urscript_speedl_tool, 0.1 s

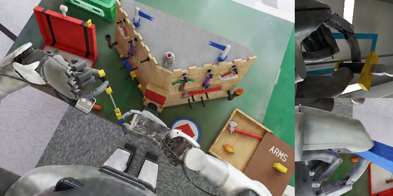R -72 661 86, -94 -1 -34, -29 53 79, 19, tips 97 102 120, 79 145 118, 44 105 59, 26 112 67, 5 111 69. L -102 515 169, 93 3 38, -34 49 80, 11, tips 46 -112 134, 37 -143 127, 12 -108 69, -7 -113 76, -29 -111 74. Camera 974, 0 97 24, 100 0 0

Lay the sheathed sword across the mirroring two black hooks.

speedl(in_tool([0.000, 0.000, 0.000, 0.00, 0.00, 0.00]), a=5) # right
rq_move(255) # right
set_thumb([0.000, 0.000, 0.000]) # right
set_index([0.000, 0.000, 0.000]) # right
set_middle([0.000, 0.000, 0.000]) # right
set_ring([0.000, 0.000, 0.000]) # right
set_little([0.000, 0.000, 0.000]) # right
speedl(in_tool([0.017, -0.003, 0.000, 0.00, 0.00, 0.00]), a=5) # left
rq_move(255) # left
set_thumb([0.000, 0.000, 0.000]) # left
set_index([0.000, 0.000, 0.000]) # left
set_middle([0.000, 0.000, 0.000]) # left
set_ring([0.000, 0.000, 0.000]) # left
set_little([0.000, 0.000, 0.000]) # left
